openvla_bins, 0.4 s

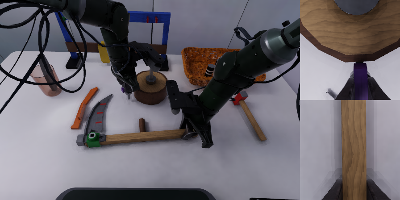R 102 94 477, -30 68 67, -11 -72 68, 20. L -72 -43 523, 5 61 79, 49 67 -55, 12. Camera 439, 3 -65 -76

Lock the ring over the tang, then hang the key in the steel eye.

128 128 128 128 128 128 0 128 128 128 128 130 127 62
